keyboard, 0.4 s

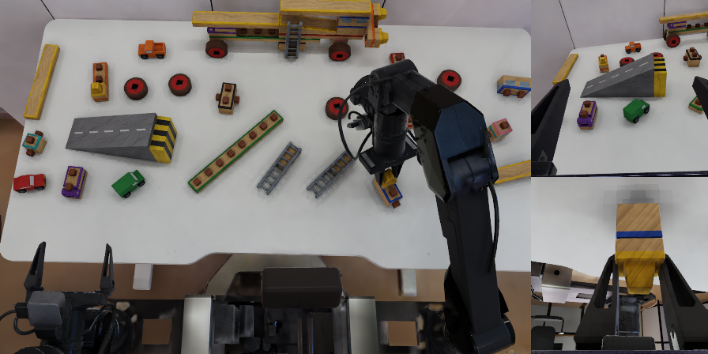R 254 894 300, 16 92 -36, 92 0 40, 31. L -297 728 122, 1 2 100, 99 10 -1, 97. Camera 954, 0 95 32, 100 0 0

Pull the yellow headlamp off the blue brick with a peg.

R> a43 r18 s3 i4 e8 j4 x31
